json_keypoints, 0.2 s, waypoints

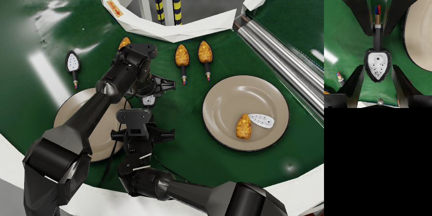R 380 129 46, 86 -1 -50, 1 100 0, 14. L 443 130 67, 25 1 -97, -1 100 1, 45. Camera -12 -6 856, 46 10 -88, 4 -99 -10
{"right": {"points": [276.3, 130.0, 105.8, 379.9, 111.9, 45.6, 380.2, 146.1, 45.6]}, "left": {"points": [413.0, 127.9, 182.6, 442.9, 162.2, 66.9, 443.6, 97.1, 66.1]}}

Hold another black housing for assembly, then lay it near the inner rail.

{"right": {"points": [276.1, 130.4, 105.7, 380.0, 119.3, 45.8, 380.2, 139.3, 45.7]}, "left": {"points": [433.7, 144.7, 206.8, 464.6, 178.3, 91.1, 465.0, 112.7, 90.8]}}
